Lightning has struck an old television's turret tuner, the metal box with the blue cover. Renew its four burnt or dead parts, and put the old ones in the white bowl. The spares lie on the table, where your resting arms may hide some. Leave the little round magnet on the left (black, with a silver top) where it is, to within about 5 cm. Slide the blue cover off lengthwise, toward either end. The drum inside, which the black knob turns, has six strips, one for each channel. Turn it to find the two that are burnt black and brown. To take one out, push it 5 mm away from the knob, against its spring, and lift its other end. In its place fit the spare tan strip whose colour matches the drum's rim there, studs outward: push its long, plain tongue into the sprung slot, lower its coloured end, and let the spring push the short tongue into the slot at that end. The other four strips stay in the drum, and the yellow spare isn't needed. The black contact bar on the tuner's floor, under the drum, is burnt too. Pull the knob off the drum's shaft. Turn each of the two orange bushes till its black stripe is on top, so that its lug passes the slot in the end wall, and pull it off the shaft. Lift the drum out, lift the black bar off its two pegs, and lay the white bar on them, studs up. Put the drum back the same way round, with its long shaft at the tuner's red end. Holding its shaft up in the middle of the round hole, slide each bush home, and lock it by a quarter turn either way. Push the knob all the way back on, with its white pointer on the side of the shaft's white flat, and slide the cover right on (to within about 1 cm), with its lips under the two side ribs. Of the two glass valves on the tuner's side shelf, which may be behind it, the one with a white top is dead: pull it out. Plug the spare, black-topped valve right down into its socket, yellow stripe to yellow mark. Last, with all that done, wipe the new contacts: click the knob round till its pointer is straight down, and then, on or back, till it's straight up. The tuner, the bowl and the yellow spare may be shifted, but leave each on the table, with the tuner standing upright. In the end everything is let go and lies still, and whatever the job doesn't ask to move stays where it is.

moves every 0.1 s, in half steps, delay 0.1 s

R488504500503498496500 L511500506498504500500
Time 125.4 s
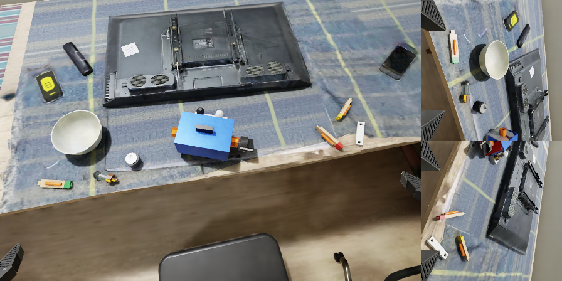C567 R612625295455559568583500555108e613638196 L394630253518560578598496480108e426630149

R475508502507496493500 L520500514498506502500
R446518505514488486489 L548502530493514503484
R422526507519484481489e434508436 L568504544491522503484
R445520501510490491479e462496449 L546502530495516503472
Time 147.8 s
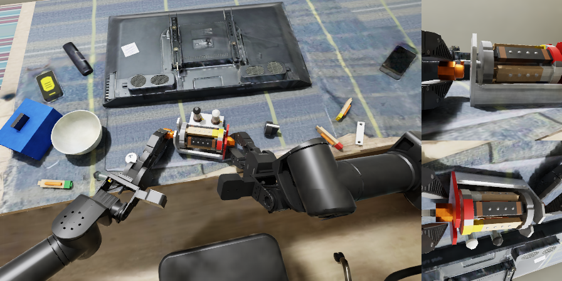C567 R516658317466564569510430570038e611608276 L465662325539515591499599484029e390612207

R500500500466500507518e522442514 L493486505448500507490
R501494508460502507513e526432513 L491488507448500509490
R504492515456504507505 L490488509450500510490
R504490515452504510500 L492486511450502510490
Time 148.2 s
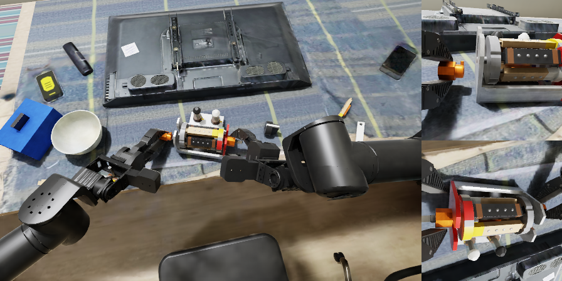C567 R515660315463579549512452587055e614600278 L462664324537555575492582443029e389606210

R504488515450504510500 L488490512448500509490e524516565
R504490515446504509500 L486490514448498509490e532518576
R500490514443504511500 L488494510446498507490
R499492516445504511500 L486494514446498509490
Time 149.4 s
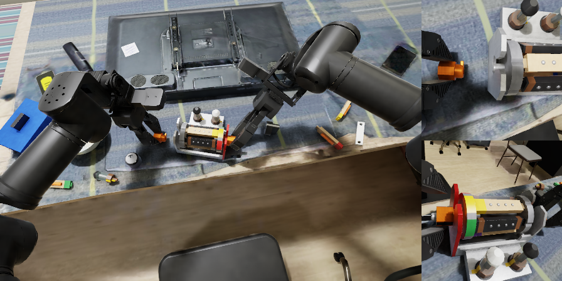C567 R516658315446566448512567573048e600590288 L457668324523597497485500401029e410605249

R501506506496502499495 L502504498500500500510
L502502498500500500508
hold
hold
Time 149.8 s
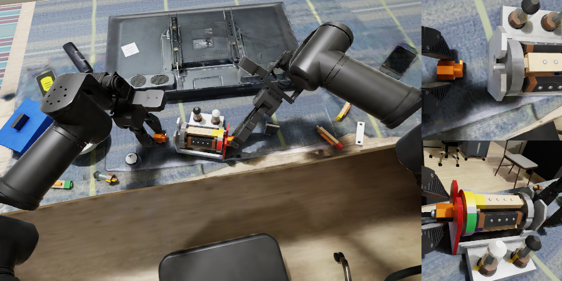C567 R516658315445563445513571570040e596590289 L457669324523597497485500401037e410605249

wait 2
L500472500
L500444500
L501454506
L501480506
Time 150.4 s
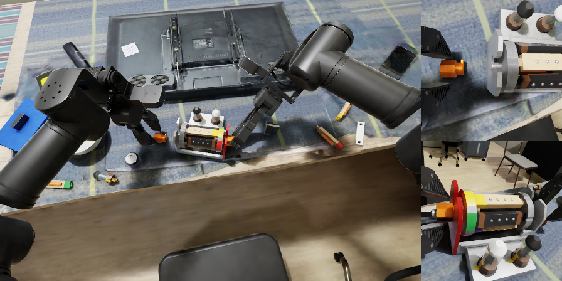C567 R516658316445563445512571569040e596590289 L457663324523597497485500401037e409603249

hold
hold
R499498506498496502500
R500498510494494501500
R500504510496498499460
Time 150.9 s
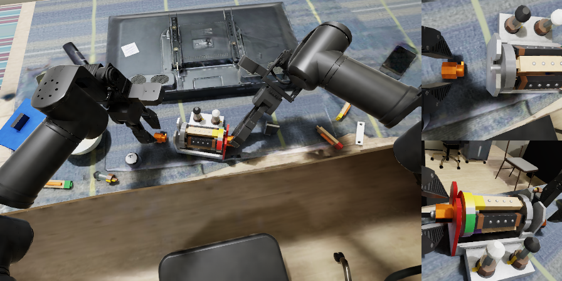C567 R516658316446562443510572568040e595590290 L457663324523597497485500401037e409603249

R501504506500500498460
R502502500500500500471
R502502500500500500471
R502500500500500500471
R502502500515500496490
R502502500527500494490
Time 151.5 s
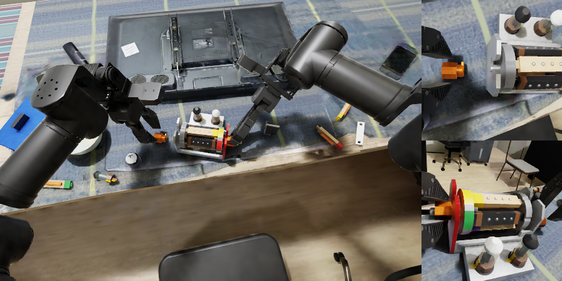C567 R515658317446562443510572569029e594590290 L457662324523597497485500401037e409603249

R502502500535500496490
R502502500539500494490
R502502500542498493490
R502502500544498493490
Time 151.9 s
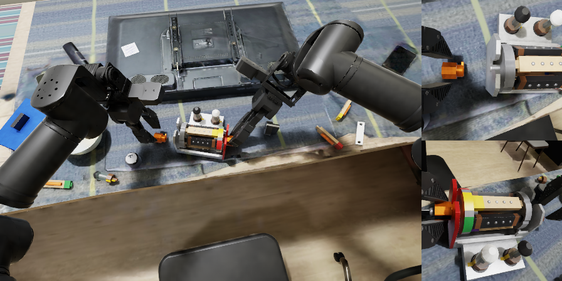C567 R515658317450579464513548587029e604589286 L457662324523597497485500401037e409603249

R504502501546498493490
R504502501548498494490e539522474
R504502501550500494490e535524475
R504502501550500494490
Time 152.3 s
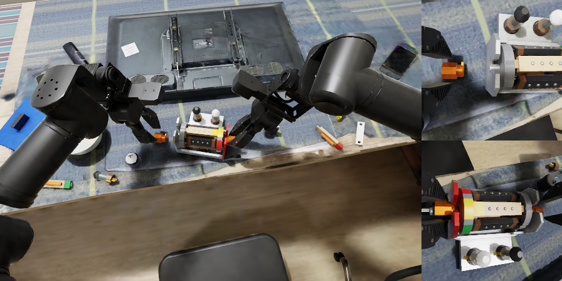C567 R515658318453588490514518597029e611591282 L457662324523597497485500401037e409603249

R504502501550500492490
R504500501550500492490
R504500499548500492490
R504502499546500492490
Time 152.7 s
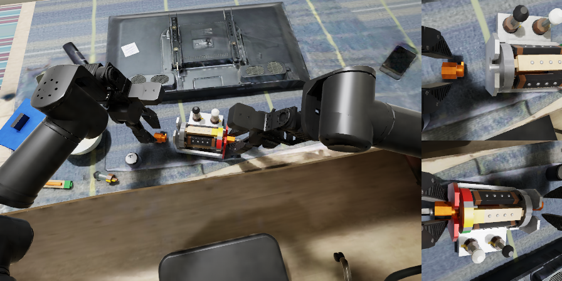C567 R515658318458588523514481597029e615595279 L457662324523597497485500401037e409603249

R504502499544498493490
R502502498544498493490
R502500498542500493490
R501502496539498494490
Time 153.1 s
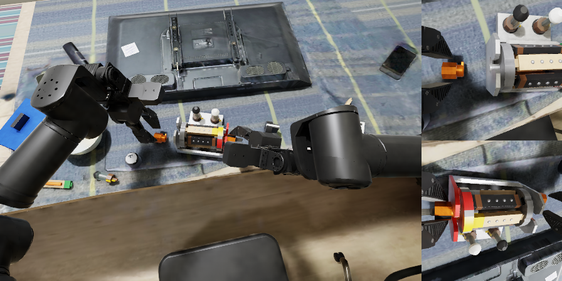C567 R516658319462577551512449585029e615600277 L457662324523597497485500401037e409603249

R501502496536498494490e490516500
R501500496531500495490e485512504
R507500497517498497490
R513502496
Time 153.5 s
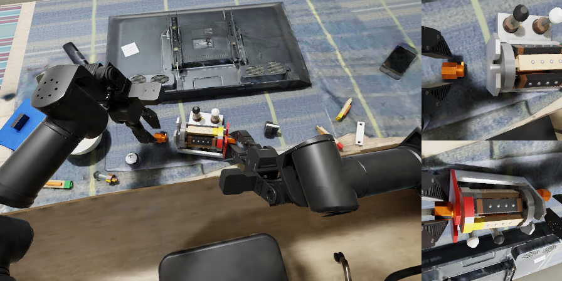C567 R516658319465564568510430571029e613604277 L457662324523597497485500401037e409603249

R519500497500498498490
R519500497e514474502
R519504497e514474500
R520504499
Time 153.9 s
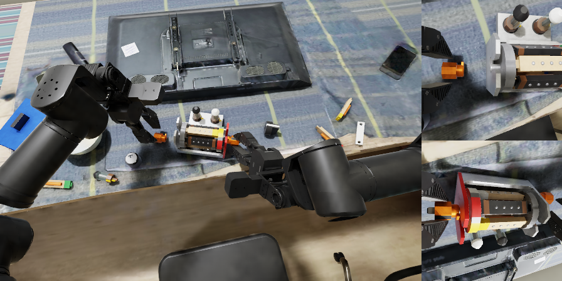C567 R519659318464564568509430571029e616601276 L457662324523597497485500401037e409603249

R531500497
R537498494
R541498495
R541498495
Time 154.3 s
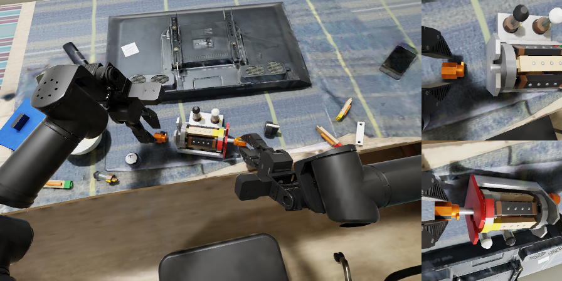C567 R525659317464564568508430570029e622597272 L457662324523597497485500401037e409603249

R541498495
R539500494498502498490
R526506492477502502490
R510510491458500507490
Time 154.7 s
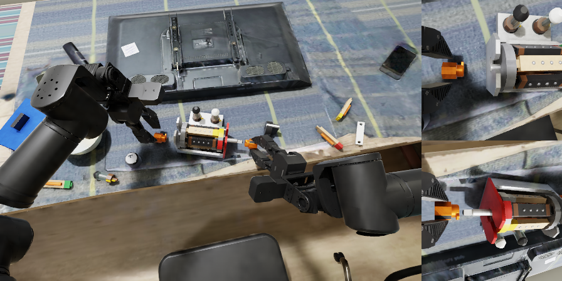C567 R532661314465568565508433574029e630593266 L457662324523597497485500401037e409603249

R505500505456502509490
R505500505456504509490
R503502505454504508490
R503504505452502508490
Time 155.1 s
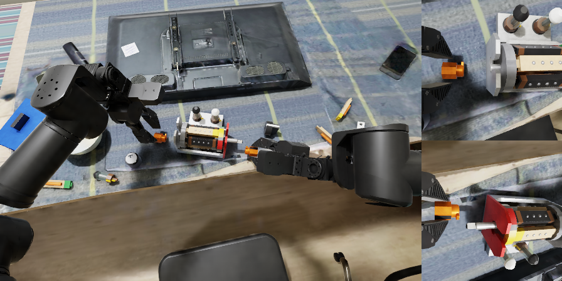C567 R533664311460584536511465593029e633587264 L457662324523597497485500401037e409603249

R503504507458502507490
R501508504463504506490
R499512504475502504490
R499512508488502502490
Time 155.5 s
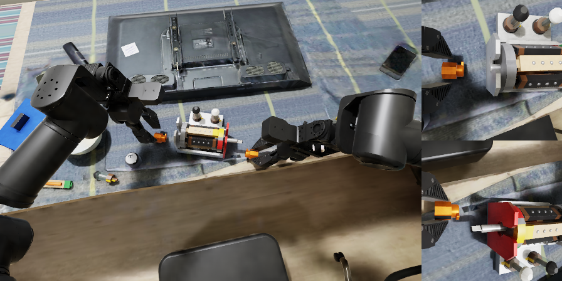C567 R533666310456589509513496599029e631586266 L457662324523597497485500401037e409603249

R502516502
R500518498e501516496
R500512498e503514494
R500504500
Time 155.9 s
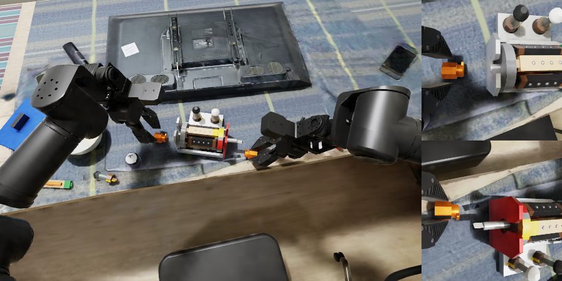C567 R533669310456589506513500599029e630588267 L457662324523597497485500401037e409603249

hold
hold
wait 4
R502502500500500500514
R502502500500500500510
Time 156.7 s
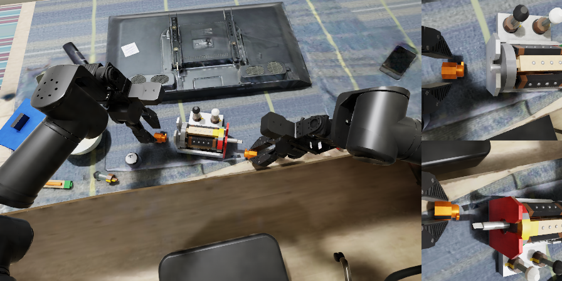C567 R533669310455589506513500599029e630588267 L457662324523597497485500401037e409603249

R502502500500500500509
hold
hold
hold
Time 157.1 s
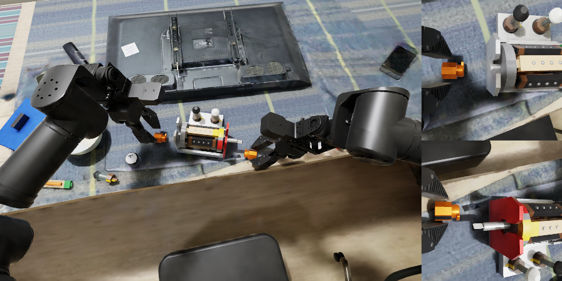C567 R533669310455589506513500599038e630588267 L457662324523597497485500401037e409603249

hold
R500472500
R498442500
R472408511502500502520
R450392518501500504520
R433390523501500506535
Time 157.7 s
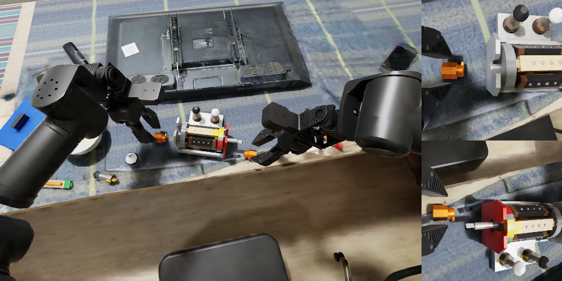C567 R530657310455589504514503599048e628585270 L457662324523597497485500401037e409603249

R433398525501500506526e445488550
R427432524499500506517e441498549
R421460523499500508506
R422488517497500506500
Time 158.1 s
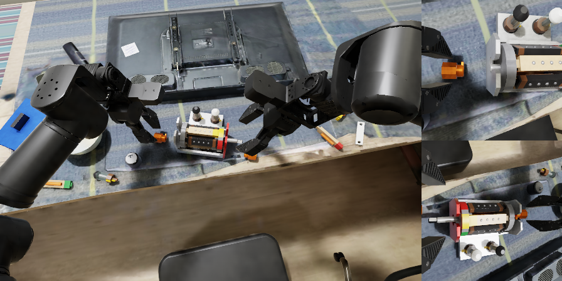C567 R516641314452588503514504599077e617583279 L457662324523597497485500401037e409603249

R424502518497500506500
R429520514
R433532515495500503500
R441536510
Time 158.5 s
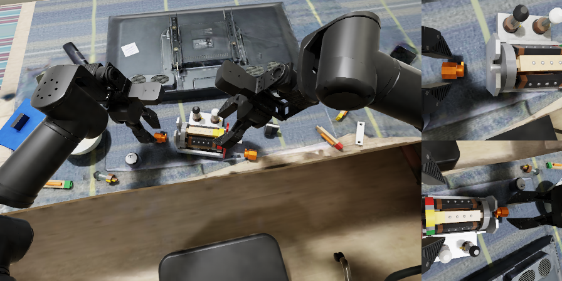C567 R501642319449586502514506599078e606585286 L457662324523597497485500401037e409603249

R452536508497500504500
R467526505
R481518503
R489508502
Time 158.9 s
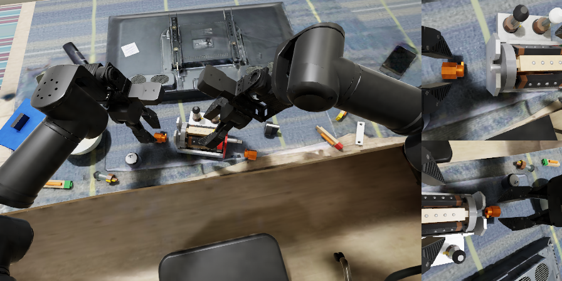C567 R493648320447585500514508599078e599589288 L457662324523597497485500401037e409603249

R496502499
hold
hold
R494524501509496495500
R489550502515492492500
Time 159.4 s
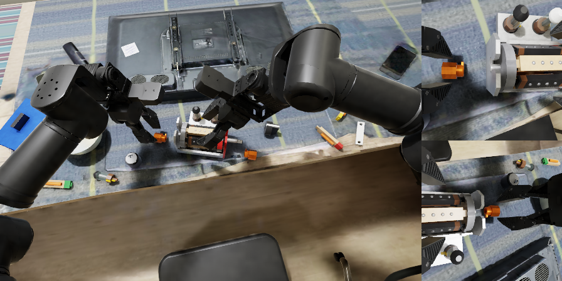C567 R492650321448585502514506599078e598589289 L457662324523597497485500401037e409603249

R491550492509492495500
R497534491
R501524496 Le496484501
R500524498 Le495480503
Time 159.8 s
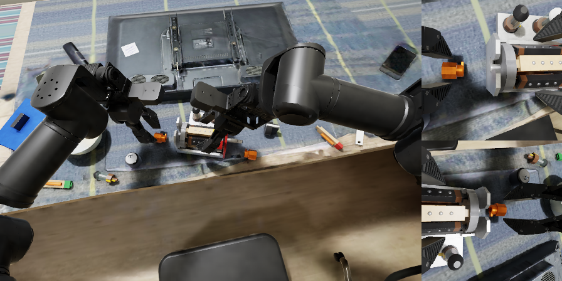C567 R491658321450586505510501599078e597592289 L457662324524597497485500401037e409602249

R502524498 L494502499
R502524498 L496502497
R502516500500500498460
R500506500500500498460
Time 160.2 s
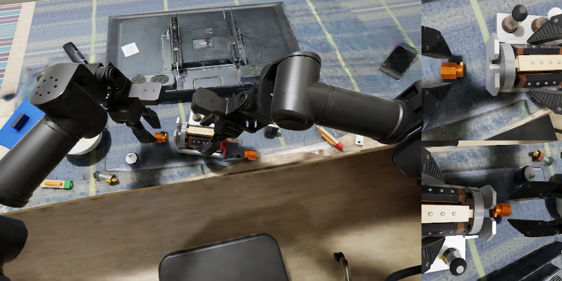C567 R491662321450586505510500599074e597594288 L457662324523597497485501401037e408600249

R498500500500500500460
R500500500500500500460
R500500500500500500460
R500494502500502500490
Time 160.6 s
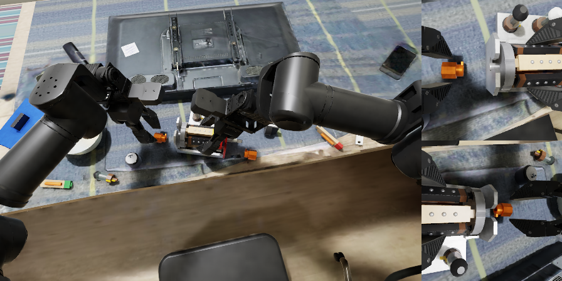C567 R491663321450587505510500599070e597594288 L457662324523597497485500401037e408600249

R499488504502504498490
R499482506
R497474506 Le497484504
R497470508 Le497482504
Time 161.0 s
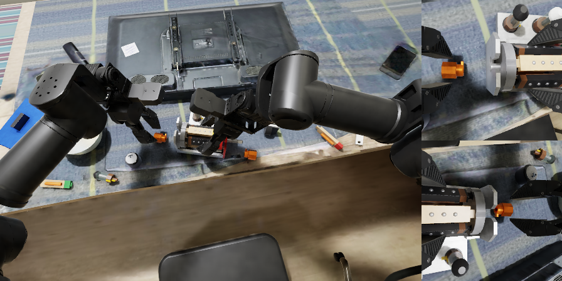C567 R491662321451587505512500599070e596593288 L457662324524597497485500401037e408600249

R497470508 L496500501
R495454503
R494438501
R489428502
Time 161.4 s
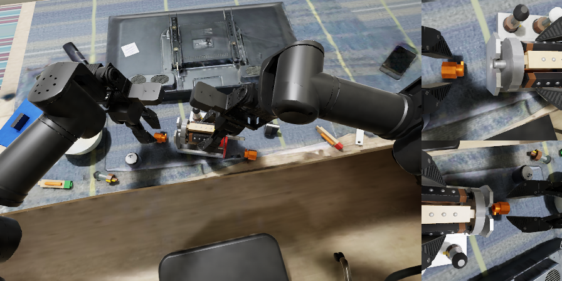C567 R492656321452588506513500599070e596591289 L457662324523597497485500401037e408598249

R491430505
R495432505
R497432506
R524448516495502503490 Le499486504
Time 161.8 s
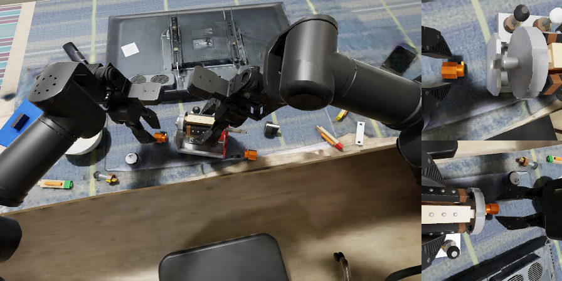C567 R492644321452587506512500599070e596585290 L457662324523597497485500401037e408598249

R548464526491504505490 Le499484504
R568476540491508503490 L494500501
R567478534491506505490
R569478534491506505490
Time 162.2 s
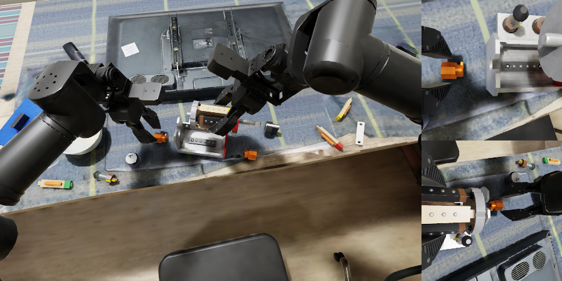C567 R502638325450587500514508599070e602581288 L457662324523597497485500401037e407596250

R575480535489506504490
R581484538487506504490
R586490541487508504490
R590492544485508504490 L508470499498500498500
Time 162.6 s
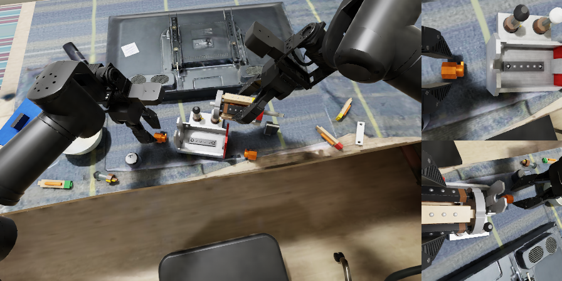C567 R518636331448585493517518597070e611578283 L457662324523597497485500401037e407596250

R592494542483508505490 L516440499499500494500
R588500541485508506490 L522422504501500492495
R585508539485508504490 L520422501501500494495
R574526533487508504490 L526432500501498494493
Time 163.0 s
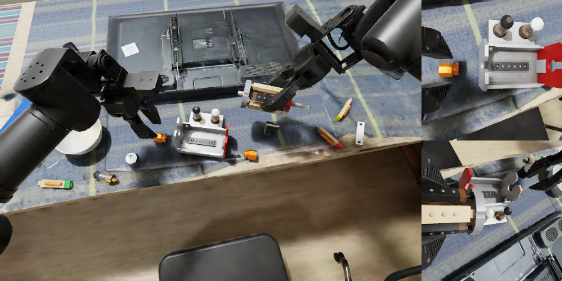C567 R537636339445582485521531593070e617577280 L460651323527596495485500401035e407592250

R566540531487508504490e502528498 L536440500501498494495
R559556524488506502490e496536501 L553458499499500494500e512476514
R547562522487506504490 L565470497499500494500e517480517
R545562520487504504490 L574488494501500496500
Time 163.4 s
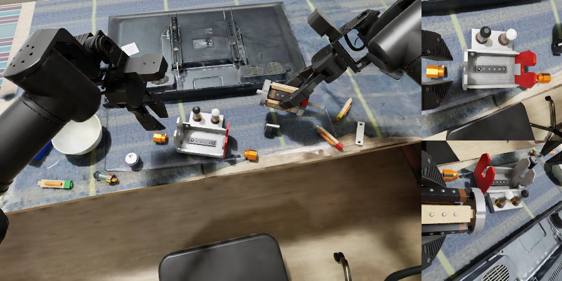C567 R550645344442579480524540589070e617582280 L469641323532595496486500401030e409588253

R551566521487506504490 L584498494501500494500
R549564520487506504490 L585510492499502492500
R549564520488504502490 L577518491497500491500
R526546513494502501490 L560548492497498491500
